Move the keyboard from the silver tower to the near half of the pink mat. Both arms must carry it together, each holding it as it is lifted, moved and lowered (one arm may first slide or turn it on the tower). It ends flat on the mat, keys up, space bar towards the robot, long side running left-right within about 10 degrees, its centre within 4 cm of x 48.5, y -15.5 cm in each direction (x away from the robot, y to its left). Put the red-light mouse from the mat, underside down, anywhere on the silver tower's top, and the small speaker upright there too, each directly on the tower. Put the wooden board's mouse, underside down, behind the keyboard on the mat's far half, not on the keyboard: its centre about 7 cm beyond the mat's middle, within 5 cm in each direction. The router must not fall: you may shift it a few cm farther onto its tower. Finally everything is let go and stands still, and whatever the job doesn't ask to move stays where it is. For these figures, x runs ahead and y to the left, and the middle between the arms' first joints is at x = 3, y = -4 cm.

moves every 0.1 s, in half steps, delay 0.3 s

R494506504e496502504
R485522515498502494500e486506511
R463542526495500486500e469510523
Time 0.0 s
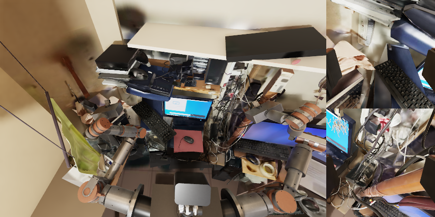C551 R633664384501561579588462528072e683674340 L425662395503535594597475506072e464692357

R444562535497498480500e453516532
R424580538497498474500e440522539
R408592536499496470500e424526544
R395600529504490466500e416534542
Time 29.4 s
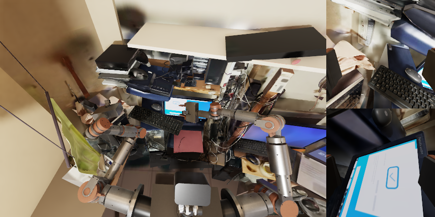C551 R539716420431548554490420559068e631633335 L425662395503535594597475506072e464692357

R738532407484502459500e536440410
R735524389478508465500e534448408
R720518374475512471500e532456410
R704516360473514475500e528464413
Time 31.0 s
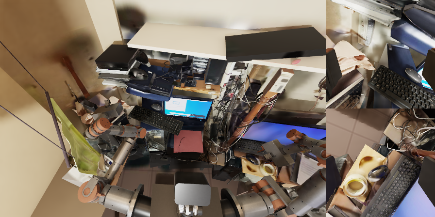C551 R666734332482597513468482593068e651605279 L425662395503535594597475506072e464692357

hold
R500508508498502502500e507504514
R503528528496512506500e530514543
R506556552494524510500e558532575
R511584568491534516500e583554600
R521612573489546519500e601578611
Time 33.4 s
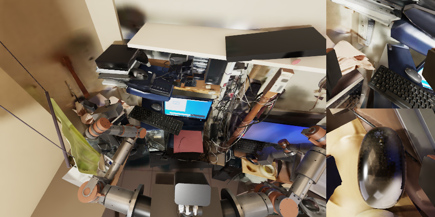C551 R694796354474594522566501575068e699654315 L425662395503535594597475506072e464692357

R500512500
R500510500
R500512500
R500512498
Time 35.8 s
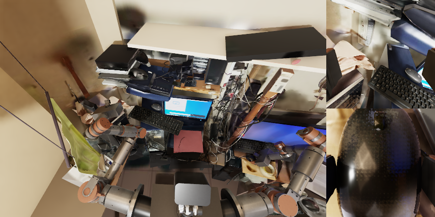C551 R694806354475594522566501575068e701663319 L425662395503535594597475506072e464692357

R500502500500500500495
R500500500500500500495
R500500500500500500493
R500500500500500500495
R500500500500500500495
R496454498500502500507
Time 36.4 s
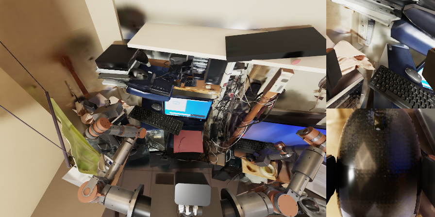C551 R694807354474594522566501575067e701663319 L425662395503535594597475506072e464692357

R492408496
R462406500
R436420493
R421428490
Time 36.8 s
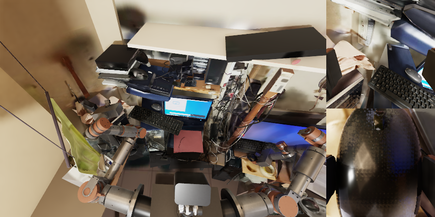C551 R694798353475594522567501574067e698655317 L425662395503535594597475506072e464692357

R417432488
R417432486
R417434486
R417434486
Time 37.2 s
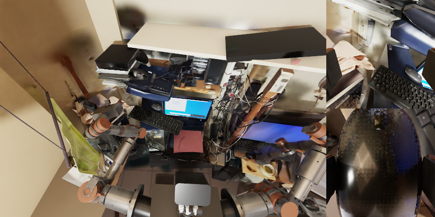C551 R680784351475594522567501574067e690640314 L425662395503535594597475506072e464692357

R419434484
R419434486
R417434486
R417436484
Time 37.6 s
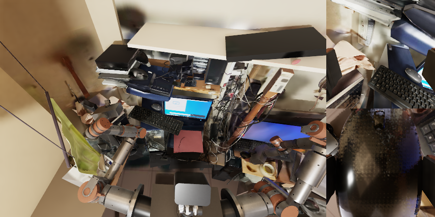C551 R662770347475594522568501574067e675626310 L425662395503535594597475506072e464692357

R419436486
R419434486
R421434486
R458464494
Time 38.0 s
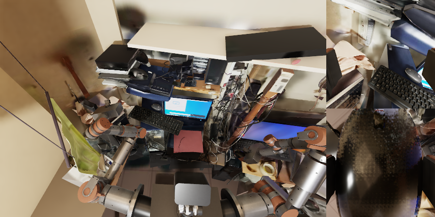C551 R644756343475594522568501574067e657613302 L425662395503535594597475506072e464692357

R492492500
hold
hold
R498500506502498500500e498502506
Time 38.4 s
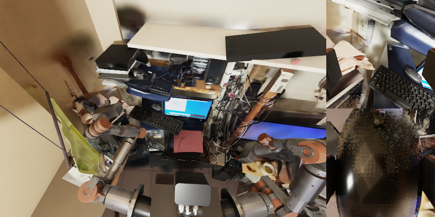C551 R631746341475594522567500574067e641606292 L425662395503535594597475506072e464692357

R489502525500494500500e491506520
R478508549498490498500e484512543
R465514572500484496500e477520561
R448520587498480496500e470528578
R434530597496480496500e464540590
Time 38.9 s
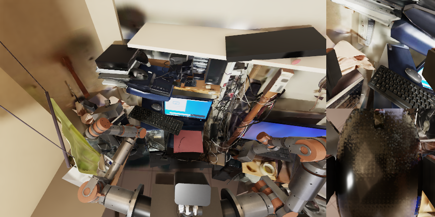C551 R630746345475594522565500576067e640608296 L425662395503535594597475506072e464692357

R419540606498478496500e461552598
R405550609498476496500e459564602
R391560605496478498500e457578604
R381568602498480500500e457588600
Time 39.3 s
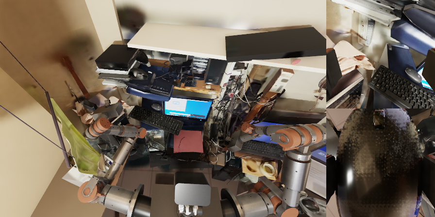C551 R618751365475595517553499585067e633615313 L425662395503535594597475506072e464692357

R378572594500484502500e458596592
R382574584498488502500e460602582
R385574575498492504500e461604572
R395570565500498504500e467602560
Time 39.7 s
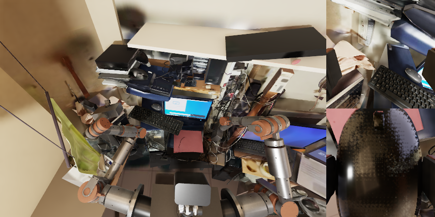C551 R590765392473596512538499592067e623634336 L425662395503535594597475506072e464692357

R410566554500502504500e472594547
R426558544500502506500e476584535
R444548535500504504500e479570525
R461536524500504502500e485552517
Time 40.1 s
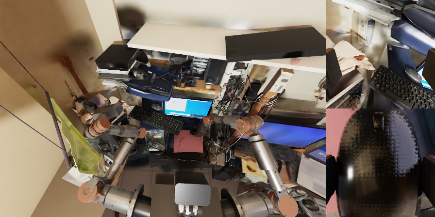C551 R568779407471595511536500593067e616654349 L425662395503535594597475506072e464692357

R478522511e492530508
R494510502e498510502
hold
hold
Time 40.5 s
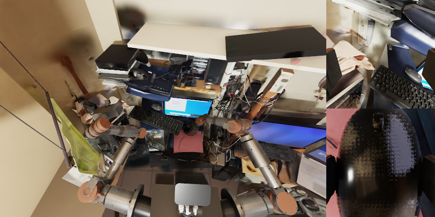C551 R559786412469594512538500593067e613666353 L425662395503535594597475506072e464692357

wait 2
R500504500
R498506500
R500508500
R500508500
R500506498500502500500
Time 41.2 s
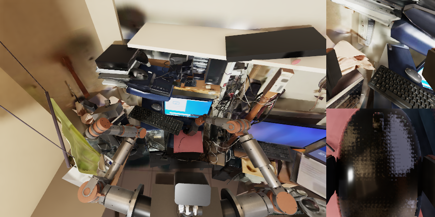C551 R559787413469594512538500593067e612667354 L425662395503535594597475506072e464692357

R500506498
R500506500
R500506500
R500506500
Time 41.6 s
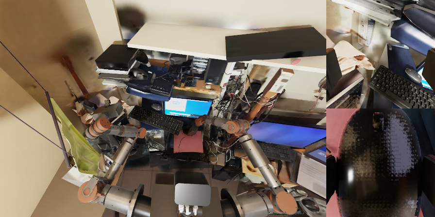C551 R559788413469594513539500592067e612668354 L425662395503535594597475506072e464692357

R500504500
R500504500
R500504500
R500506500
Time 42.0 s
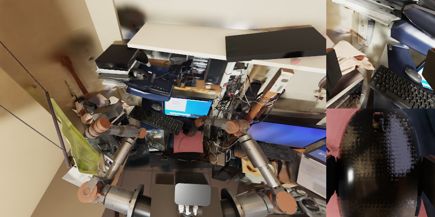C551 R559790412469594512539501592067e612669354 L425662395503535594597475506072e464692357

R500506500
R500504500
R500504500
R500504500
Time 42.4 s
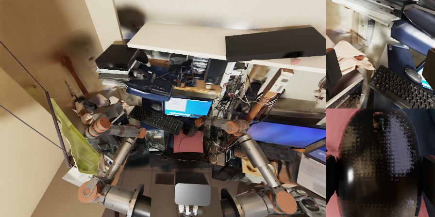C551 R558791412469594512539501592067e612670354 L425662395503535594597475506072e464692357

hold
hold
hold
hold
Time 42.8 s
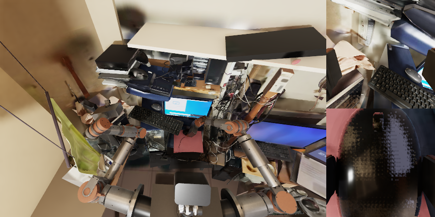C551 R558792412469594512539501592067e612670354 L425662395503535594597475506072e464692357

R500500500502500500514
R500500500502500500505
hold
hold
hold
